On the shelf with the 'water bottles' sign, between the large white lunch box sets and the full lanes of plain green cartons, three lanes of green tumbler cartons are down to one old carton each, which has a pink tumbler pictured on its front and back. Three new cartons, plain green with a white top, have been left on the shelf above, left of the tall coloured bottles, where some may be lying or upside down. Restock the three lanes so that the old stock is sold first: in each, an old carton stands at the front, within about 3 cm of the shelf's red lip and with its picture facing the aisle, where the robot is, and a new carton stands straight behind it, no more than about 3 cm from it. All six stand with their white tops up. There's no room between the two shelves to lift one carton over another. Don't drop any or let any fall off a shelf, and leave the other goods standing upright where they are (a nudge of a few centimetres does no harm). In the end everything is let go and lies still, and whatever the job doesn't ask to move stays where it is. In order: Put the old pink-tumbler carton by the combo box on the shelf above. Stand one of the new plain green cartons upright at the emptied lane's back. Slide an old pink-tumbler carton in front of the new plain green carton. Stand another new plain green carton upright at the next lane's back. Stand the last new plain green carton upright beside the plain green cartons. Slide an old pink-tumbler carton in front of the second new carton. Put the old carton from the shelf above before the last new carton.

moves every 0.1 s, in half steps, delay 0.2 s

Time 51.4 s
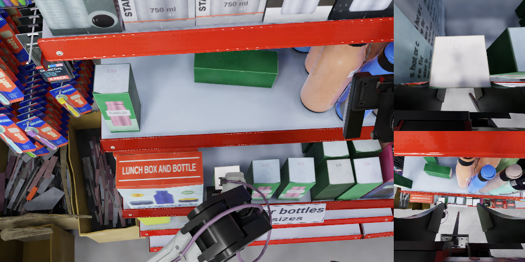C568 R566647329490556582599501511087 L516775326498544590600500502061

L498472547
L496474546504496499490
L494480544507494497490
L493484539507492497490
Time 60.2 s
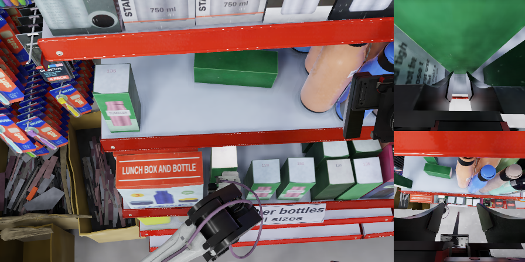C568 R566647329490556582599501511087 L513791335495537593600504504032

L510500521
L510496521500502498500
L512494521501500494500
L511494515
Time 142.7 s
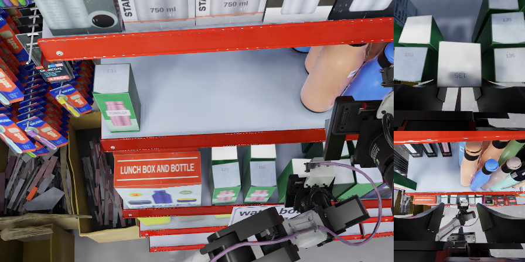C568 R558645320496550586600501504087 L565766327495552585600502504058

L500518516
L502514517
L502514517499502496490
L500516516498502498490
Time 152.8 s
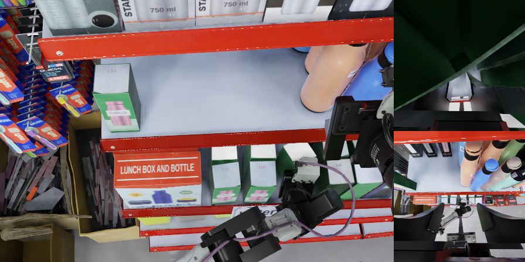C568 R558645320496551586600501504087 L564790339502547588600503496032

L502494511
L503494507
L503496503
hold
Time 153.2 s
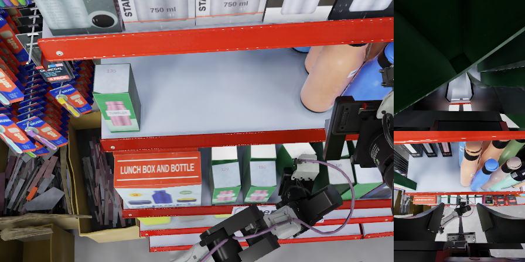C568 R558645320496551586600501504087 L564789341502547588600502496032

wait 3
L507494485503500497500
L510490472506498493500
L510490472506498493500
L507490469505498497500
L510488463502500500500
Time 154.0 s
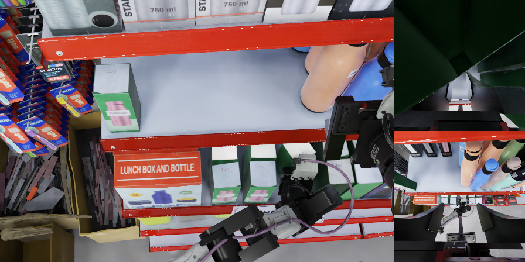C568 R558645320496551586600501504087 L563790341501546589600501498032

L511488461500502502500
L511488461499502504500
L513486462
L514486462
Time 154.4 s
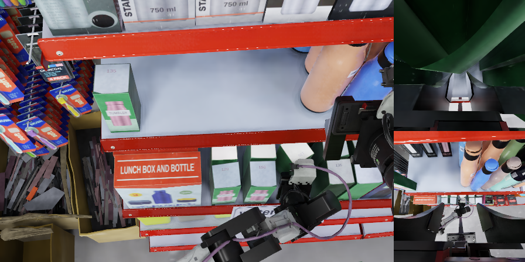C568 R558645320496551586600501504087 L563791338500545589600501499032

L512486464
L513484468497504503500
L512482474497504503500
L515476481
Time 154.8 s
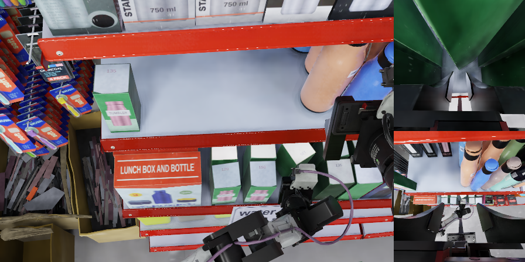C568 R558645320496551586600501504087 L563792335501545589600502498032

L520472484
L521470486
L521470486
L521470486
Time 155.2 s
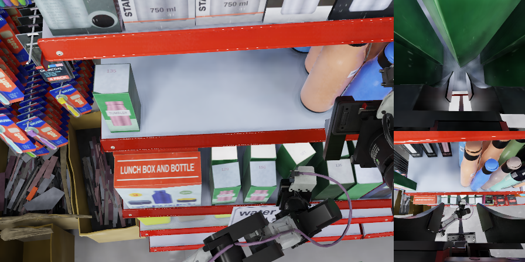C568 R558645320496551586600501504087 L562793334500546589600503499032

L521470486
L523470489
L521470496
L516476501
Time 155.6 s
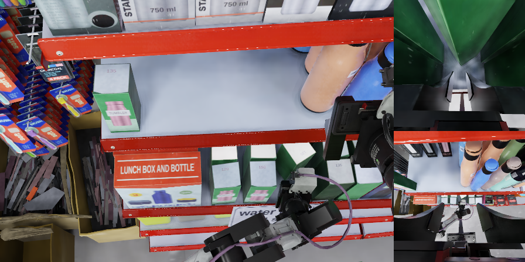C568 R558645320496551586600501504087 L563792332501547588600504497032

L503490505
L494504501
L490510500
L490510500
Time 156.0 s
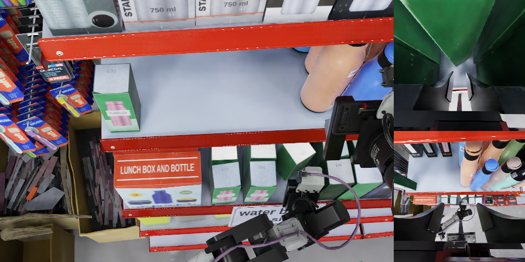C568 R558645320496551586600501504087 L566788332502546589600501497032

L494508501
L494506501
L494506501
L494506501
L494506501
L496506501
L496504501
L494512509497502503482
L492518517494502507482
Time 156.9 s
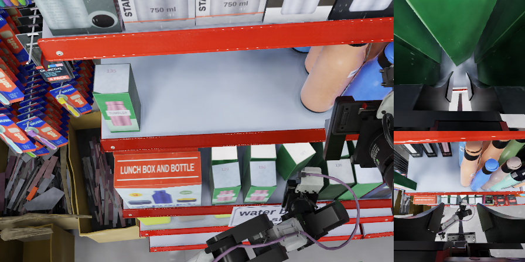C568 R558645320496551586600501504087 L566788332502546589600502497032

L497518522495504505489
L500518529495504505500
L490530528494504507500
L482540525494504509500
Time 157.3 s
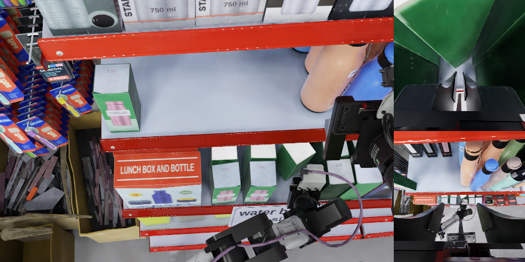C568 R558645320496551586600501504087 L568786335503545589600500497015

L469540518496498509500
L460534516499490506500
L458528513499488504500
L455524517499486504500
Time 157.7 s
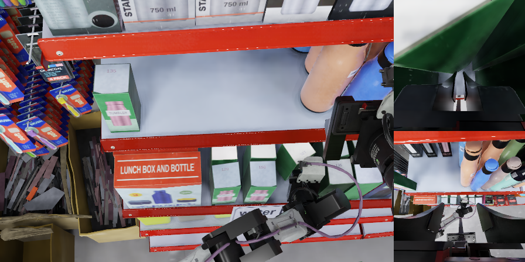C568 R558645320496551586600501504087 L567787339501546589600501498014

L449524519501484504500
L446524521501484506500
L449522519501484506500
L451522516501486506500
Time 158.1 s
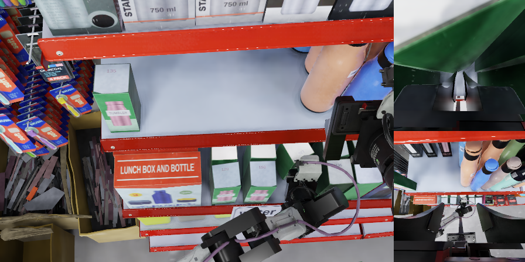C568 R558645320496551586600501504087 L564787340498546589600500502014

L454522514501486506500
L456520515501488506500
L462520514499490506500
L468518513499492504500
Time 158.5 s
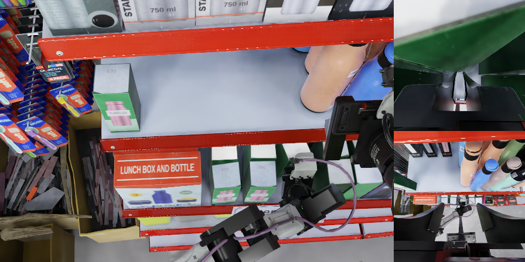C568 R558645320496551586600501504087 L562788341494546589600500506014

L473518510499494504500
L477516509501494504500
L478516507501494504500
L478516507501494504500
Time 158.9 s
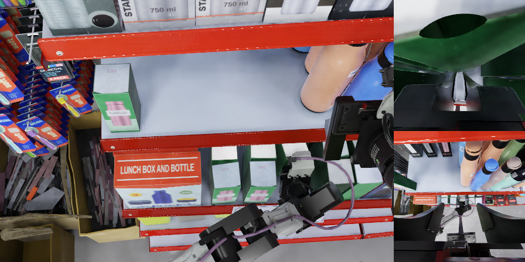C568 R558645320496551586600501504087 L561788342493546588600500508014

L480516508
L482514508
L482514508
L482514506
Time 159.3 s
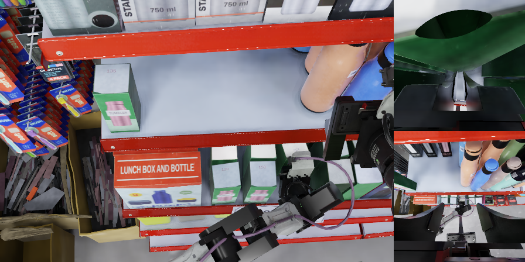C568 R558645320496551586600501504087 L560788342492546588600501509014

L487512503
L494506501
hold
L505496497
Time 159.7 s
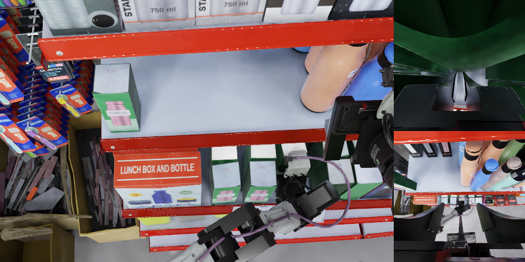C568 R558645320496551586600501504087 L557790343489546588599502511014

L505498497
L504498499
L505498497
L504498499
L504498499
L504498499
L504498499
L504498499
L509496488500504498500
L514494474
L518490465500508498500
L526484459498512498500
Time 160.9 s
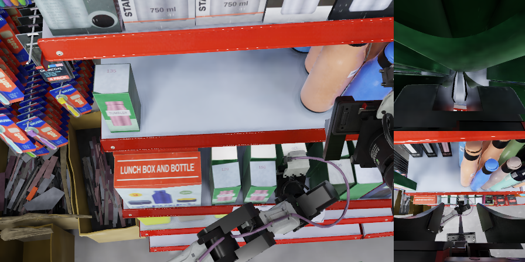C568 R558645320496551586600501504087 L557790343489545589599502511014

L535478452498516498500
L553462456500518492500
L565444465503518488500
L570434470503518486500
